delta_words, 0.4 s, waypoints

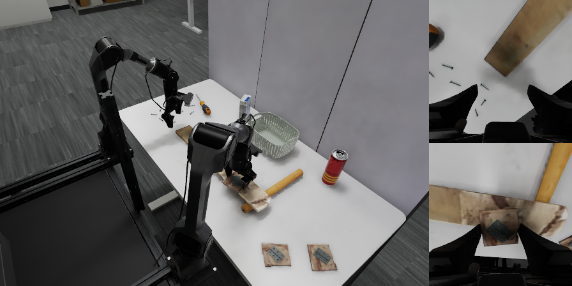R 89 775 666, 0 100 0, 69 0 -72, 72. L -176 762 1014, 1 100 0, -23 0 -97, 99. Camera 840, 0 67 74, 100 -1 0

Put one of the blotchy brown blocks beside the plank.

R left 130 down 4 away 97 cw 5 close 11 L right 0 tipaway 0 open 1
